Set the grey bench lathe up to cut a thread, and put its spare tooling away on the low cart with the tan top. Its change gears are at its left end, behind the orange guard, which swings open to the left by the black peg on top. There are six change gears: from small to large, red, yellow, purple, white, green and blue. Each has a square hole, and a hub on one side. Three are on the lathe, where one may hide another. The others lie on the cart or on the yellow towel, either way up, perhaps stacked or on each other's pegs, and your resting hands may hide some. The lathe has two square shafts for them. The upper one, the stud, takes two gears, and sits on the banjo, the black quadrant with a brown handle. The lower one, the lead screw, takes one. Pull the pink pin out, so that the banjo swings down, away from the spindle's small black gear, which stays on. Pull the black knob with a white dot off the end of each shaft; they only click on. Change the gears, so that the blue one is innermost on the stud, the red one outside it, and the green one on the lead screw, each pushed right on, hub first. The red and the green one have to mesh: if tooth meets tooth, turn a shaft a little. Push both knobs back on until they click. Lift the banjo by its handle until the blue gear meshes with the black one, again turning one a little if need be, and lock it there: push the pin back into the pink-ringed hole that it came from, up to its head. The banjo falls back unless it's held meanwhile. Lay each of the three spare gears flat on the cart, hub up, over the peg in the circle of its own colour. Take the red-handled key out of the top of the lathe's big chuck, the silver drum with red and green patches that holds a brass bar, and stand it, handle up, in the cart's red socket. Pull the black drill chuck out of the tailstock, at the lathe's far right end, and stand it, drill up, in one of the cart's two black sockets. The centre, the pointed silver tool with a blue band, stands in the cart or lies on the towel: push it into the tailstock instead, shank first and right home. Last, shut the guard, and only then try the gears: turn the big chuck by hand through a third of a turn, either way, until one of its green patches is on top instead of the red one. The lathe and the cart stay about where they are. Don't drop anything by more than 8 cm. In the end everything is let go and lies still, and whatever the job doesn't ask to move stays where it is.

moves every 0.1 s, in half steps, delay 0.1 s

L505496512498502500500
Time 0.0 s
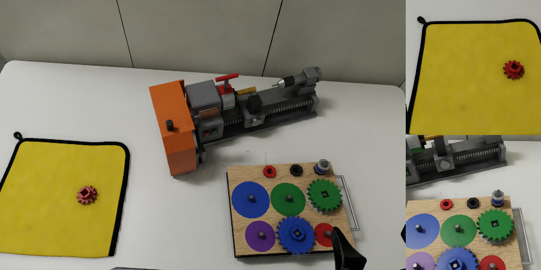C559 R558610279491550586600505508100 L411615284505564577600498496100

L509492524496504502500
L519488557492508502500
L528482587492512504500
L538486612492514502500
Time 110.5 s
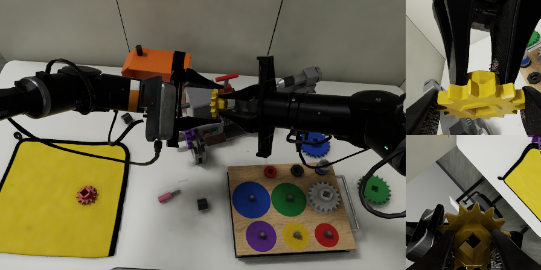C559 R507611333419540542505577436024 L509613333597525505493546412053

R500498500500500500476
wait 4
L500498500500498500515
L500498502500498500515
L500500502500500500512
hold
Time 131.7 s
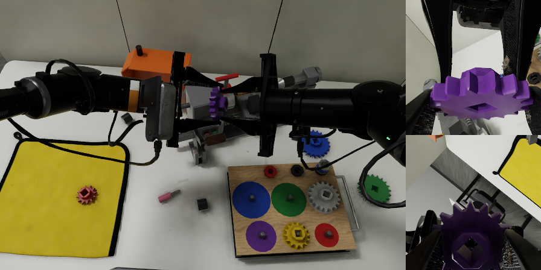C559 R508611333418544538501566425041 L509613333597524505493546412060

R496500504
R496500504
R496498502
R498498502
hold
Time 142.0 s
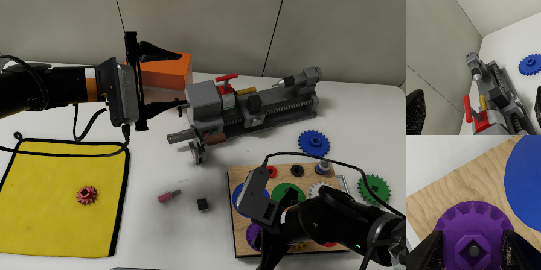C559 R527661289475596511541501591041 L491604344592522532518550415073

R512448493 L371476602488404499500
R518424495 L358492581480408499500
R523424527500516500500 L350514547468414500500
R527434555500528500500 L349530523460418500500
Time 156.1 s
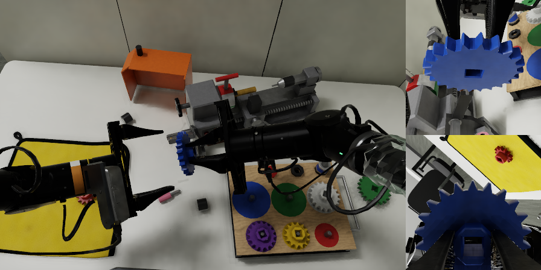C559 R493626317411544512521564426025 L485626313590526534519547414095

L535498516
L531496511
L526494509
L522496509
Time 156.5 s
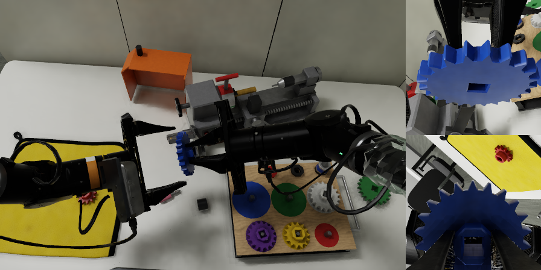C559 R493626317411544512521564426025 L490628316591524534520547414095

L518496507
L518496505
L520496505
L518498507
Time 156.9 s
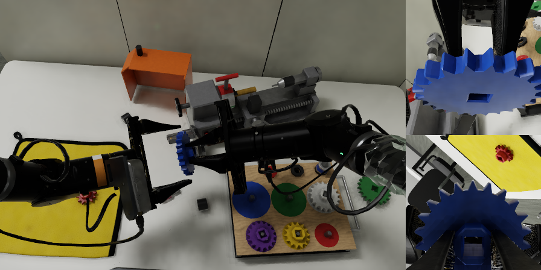C559 R493625317411544512521564426025 L493628317591523534520547414095

L512498505
L508498504
L506498502
L506498502
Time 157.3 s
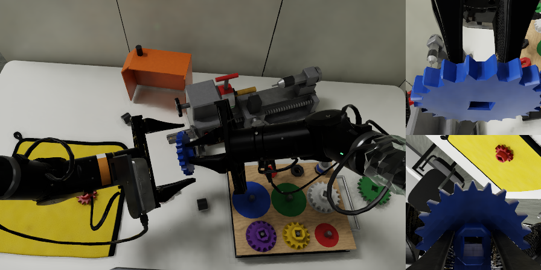C559 R493625317411544512521564426025 L494628317591522534520547414095

L506498502
L506498502
L504498500
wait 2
L502498500502500500460
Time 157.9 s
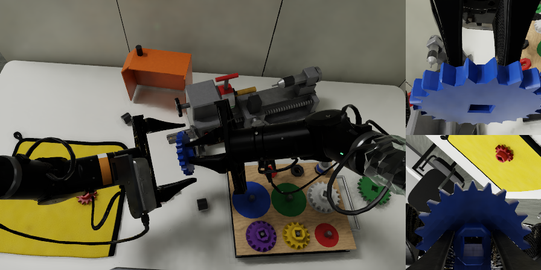C559 R493625317411544512521564426025 L495628317591522534520547414095

L502500502502500500460
L502500500500500500460
L502498500500500500460
L502500500500500500460
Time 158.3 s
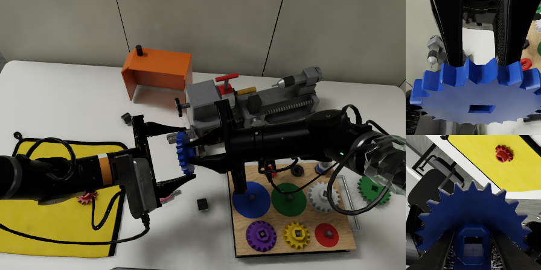C559 R493625317411544512521564426025 L495628317591522534520548414081

L502500500
L502498500
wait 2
R500500500500500500514
R500500500500500500514
R500500500500500500511
hold
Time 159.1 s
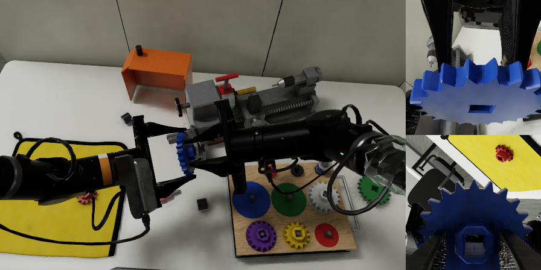C559 R493625316411544512521564426037 L495628317591523534520548414081

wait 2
R510496500 L496496500
R522490499 L492496498
R546478494 L482496495
R568470491 L474494491
R562474491 L456510510508492506490
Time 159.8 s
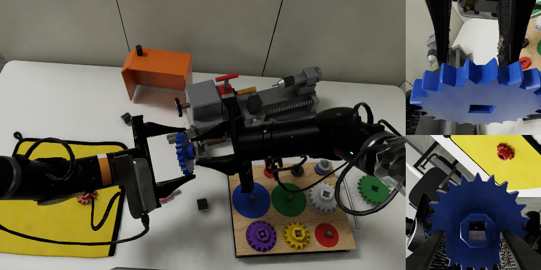C559 R497622316410543513521565427037 L494628317591523534520547414081

R548482490 L447524531515486511490
R526492493 L431550559525478525490
R514498497 L418570582530470533490
R506500500 L410594583528468539490
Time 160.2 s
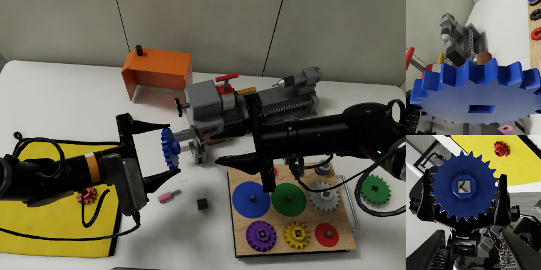C559 R504619315410543512521565427037 L487631322587526541522554419081

R504502502 L410606575526470541490
L438600551520478531490
L468586532515486521490
R504502502 L495550518508494510490
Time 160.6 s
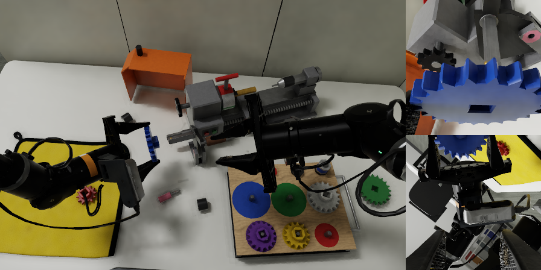C559 R504619315410543512522565427037 L473651335571538560521570431081

L513516511506498504490
L514496507
L510494504
hold
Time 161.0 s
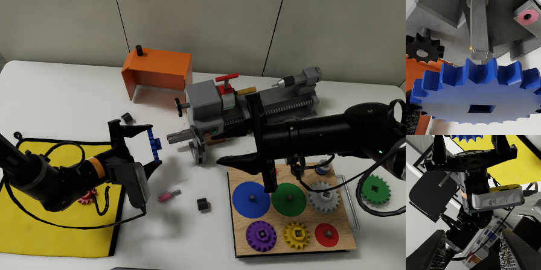C559 R505619315410543512521565427037 L473655337568538562520572433081

hold
hold
hold
L500504498
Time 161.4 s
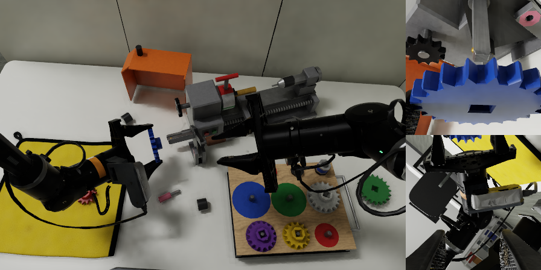C559 R505619315411543512521564427037 L474655338568538562520572434081

L502504500500498500490
L506504502
L510500504
L512498505
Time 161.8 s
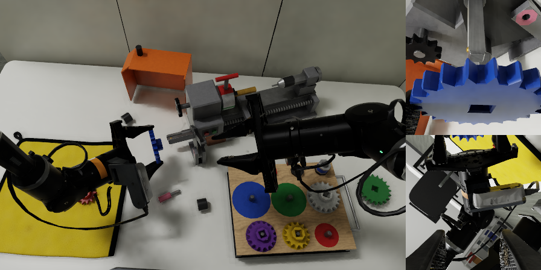C559 R505619315411543512521564427037 L474656337568539562520572434081

L512498505
L512500503
L510502504
L508502502
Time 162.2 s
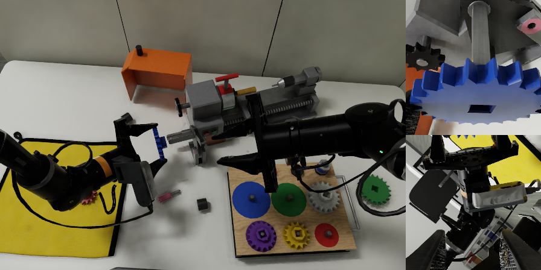C559 R505619315411543512521564427037 L476655338568537563521573434081

L506502502
L504502502
L504502502
L504502502
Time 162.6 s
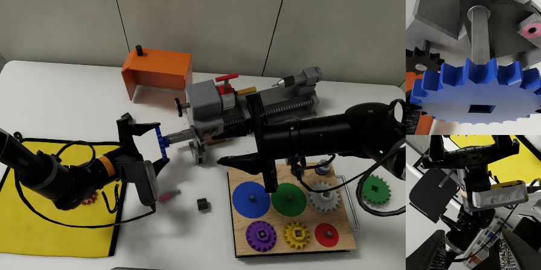C559 R505619315411543512521564427037 L478655339568538563521573434081

L504502500
L508504502
L512504505
L512502505
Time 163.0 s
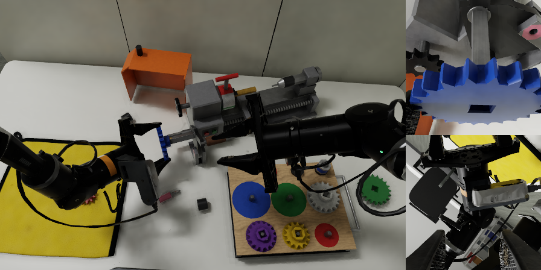C559 R505619315411543512521564427037 L478655339568538563521573434081

L514500505
L516500505
L516500505
L516500505
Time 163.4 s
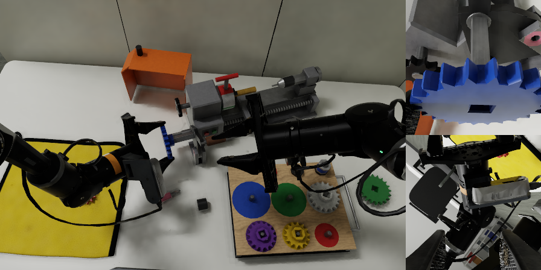C559 R505619315411543512521564427037 L481656340568538563520573434081

L518500505
L516500505
L516500505
L516500505
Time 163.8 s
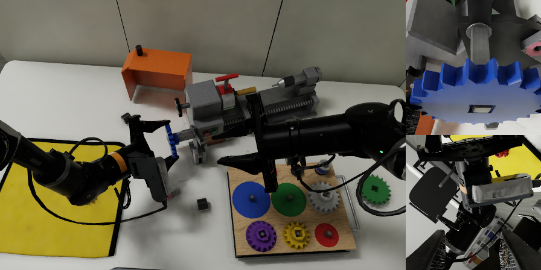C559 R505619315411543512521564427037 L483656341568538563520573434081

L516500503
L516498505
L516498505
L512500505500500498490
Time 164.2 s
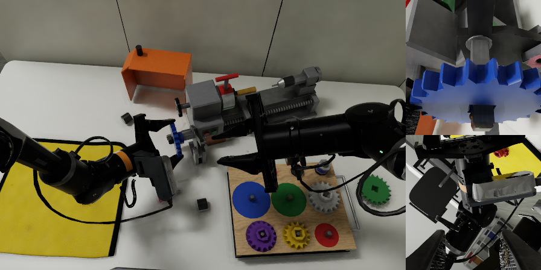C559 R505619315411543512521564427037 L486655341568538563520573434081

L514500505
L514498505
L514498505
L514500505
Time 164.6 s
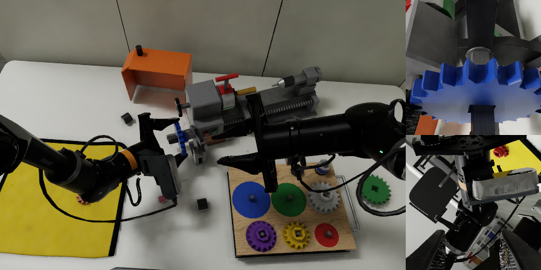C559 R505619315411543512521564427037 L488656342568537563520573434081

L516500505
L514500505
L514500505
L514500505
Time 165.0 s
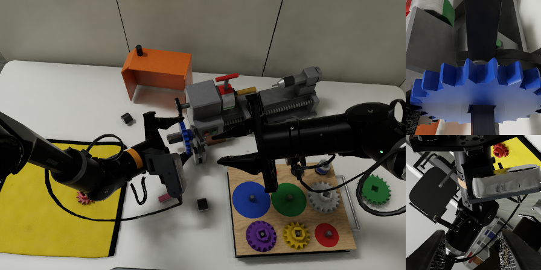C559 R505619315411543512521564427037 L491655343568537563520573434081

L512498505
L514498505
L520498507
L500500500
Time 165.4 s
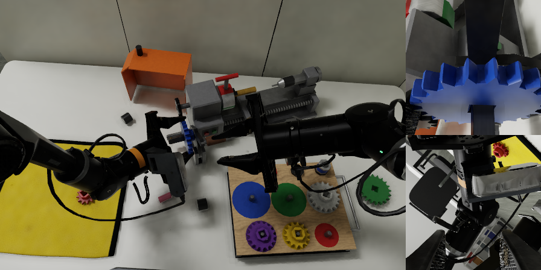C559 R505619315411543512521564427037 L492656343568538563521572434081

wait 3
L504500502
L506500502
L510498504
L514498507
L520498507
L524498509
L526498509
L526496509
L526496509
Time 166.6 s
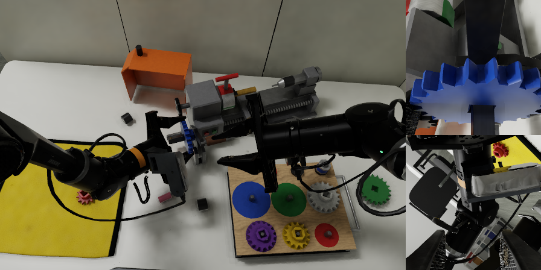C559 R505619315411543512521564427037 L492656343567538563521572434081

L526496509
L526496509
L526496509
L526496509
L526496509
L526496509
L526496509
L514498505
L502500502500500500490
R494500500508494498500 L502500502500500500519
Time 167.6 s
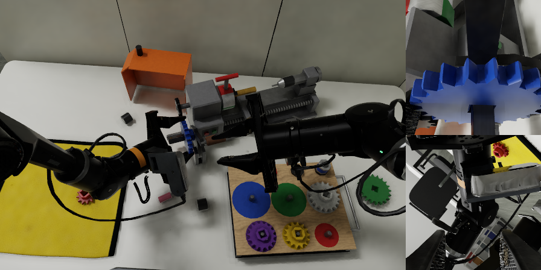C559 R505619315411543512521564427037 L492656343567539563521572434081

R490500500514490493500 L504500502500500500519
R480500501531476488500 L496496494500500500516
R470502499545466482500 L493502480
R462502502557458479500 L472492461
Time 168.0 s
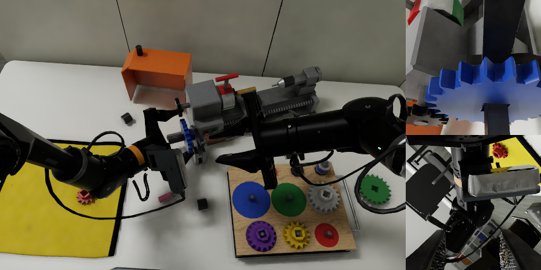C559 R503618315411545510529570435037 L491654344567537564522573435099

R458502502563456479500 L453482444
R456502504565454479500 L428464463488490499500
R454502506565454481500 L413452490482480495500
R452502508563454483500 L391448519470464491500
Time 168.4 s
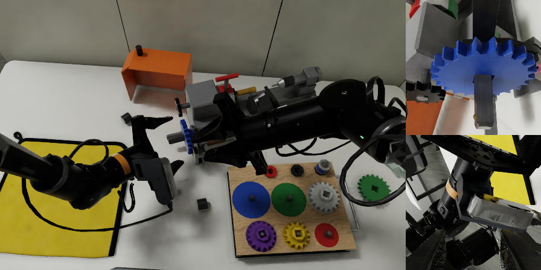C559 R496617315415552504549582471037 L484650338566540564523570433099

R452502508561456485500 L377452532462454492500
R450506510561456487500 L363458527457446490500
R447508513561458487500 L355460517457442490500
R425526522570450489500 L346462502459438488500
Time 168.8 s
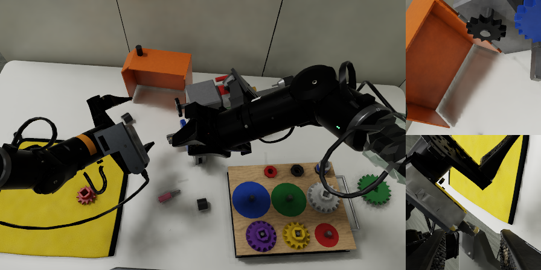C559 R489617316418557500557581513037 L464640344550548572546556431099

R407540529578444488500 L341464490461434488500
R395564531578444490500 L339468484463430486500
R391576529574446492500 L341474482463426486500
R391588521570448493500 L347476483465424480500
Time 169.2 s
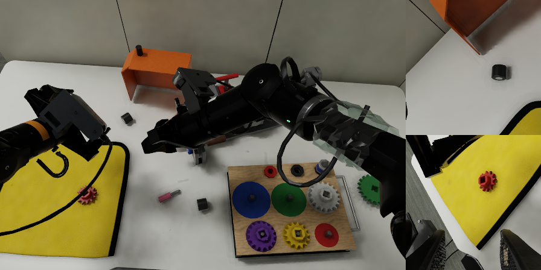C559 R474624319422562498549564559037 L439632344526559576573540444099

R389592513568448493500 L355478485467422478500
R388594503568448493500 L367478477469422474500
R388596496568448495500 L374476466471422471500
R395598485566448495500 L390474455474426469500
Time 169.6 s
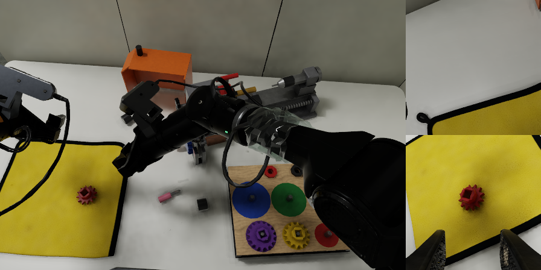C559 R458638321425566497531540586037 L418628344504570572593524472099

R401598479564450493500 L403474449476430467500
R425576482550462494500 L434480453483446473500
R445552487538472496500 L458484462487462479500
R470524495522486499500 L481492475491478486500
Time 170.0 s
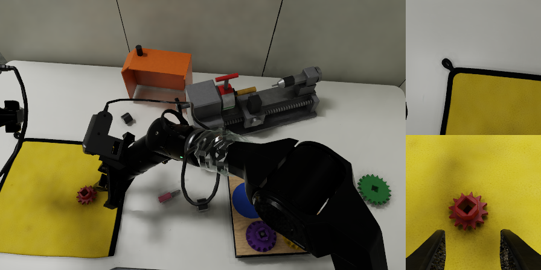C559 R442655316428570497504508600037 L400624338489578561599508508099

R484506503512494501500 L491496484496490492500
R490500504506500502500 L498498490498496496500
R492498504 L500498492
R494500502 L500498492
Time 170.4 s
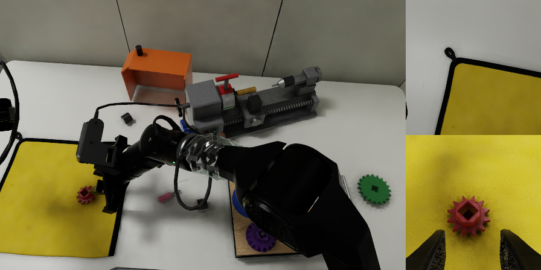C559 R439658316429570497497501600037 L398623336488581558599503517099

R494500502 L500498492
R494500502 L500498494
R494500502 L500498494
R494500502 L500498492
R494500502 L500498492
R494500500 L500500494
R496498498 L500500494
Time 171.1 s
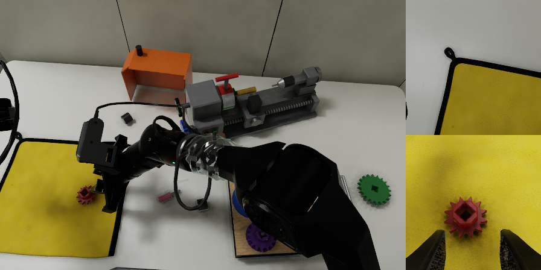C559 R439658316429570498498500600037 L398623336488581558599503517099

L500498492
L500498494
L500498494
L500498494
L500498494
L500498494
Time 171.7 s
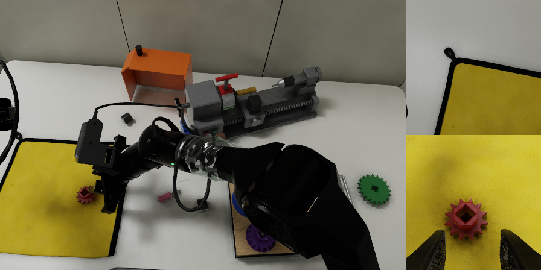C559 R439658316429570499498499600037 L398623336488581558599503517099

L500500494
L500498496
hold
hold
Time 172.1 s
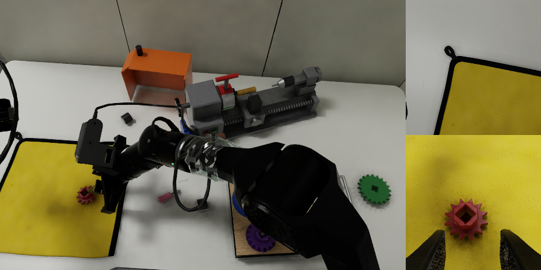C559 R439658316429570499498499600037 L398622335488581557599503517099

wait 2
R494506498
R488514497502498500500
R476528493504498500500
R472540491
R472540491504498498500
R476534493
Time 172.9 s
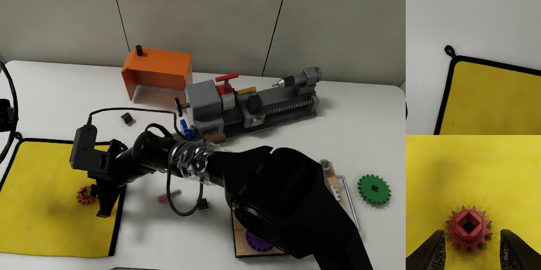C559 R435662315429570499497497600037 L398622335488581557599503517099

R478526499
R482522501
R486520501
R488518501
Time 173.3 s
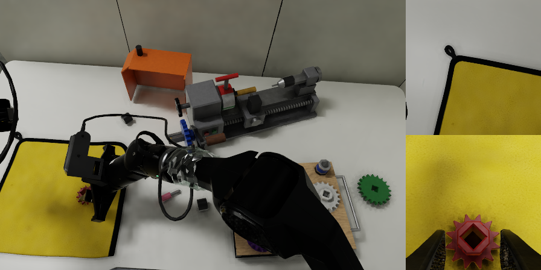C559 R431665314429570500496496600037 L398622335488581557599503517099

R492514500
R492514500
R490516500
R490516502
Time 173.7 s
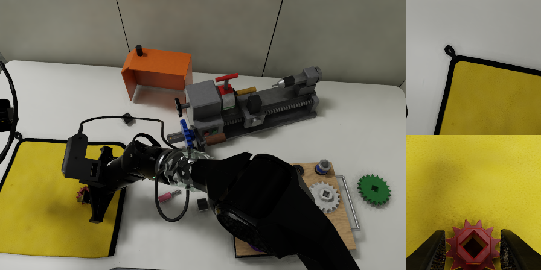C559 R430667314429570500495495600037 L398622335488581557599503517099

R494512500
R500510500
R502508500
R502508500
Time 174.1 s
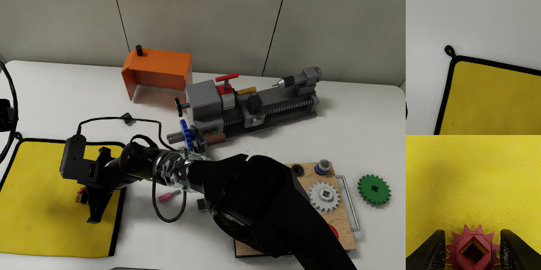C559 R428668314429570500496496600037 L398622335488581557599503517099

R502506500
R502508500
R502508500
R502508500
R502508500
R502508500
R502506500
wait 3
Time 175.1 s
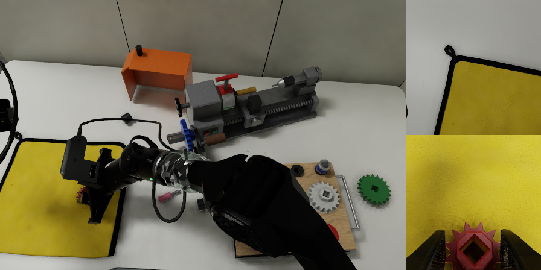C559 R429669314429570500496496600037 L398622335488581557599503517099

R500500502500500500462
R500500502500500500462
R500500502500500500476
R500500500500500500476
